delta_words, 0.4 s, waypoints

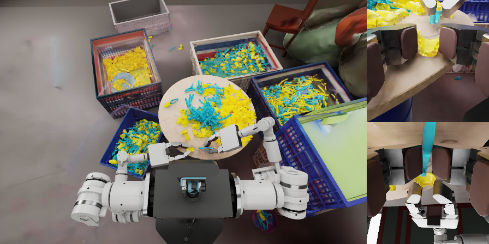R 145 1327 475, -67 74 -4, 5 -1 -100, 18. L 22 1335 467, 96 16 24, 24 0 -97, 28. Camera 1354, -1 89 46, 100 1 0

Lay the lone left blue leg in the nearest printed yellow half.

R left 3 up 10 away 1 tipaway 2 open 1 L right 1 up 1 away 6 ccw 2 close 1
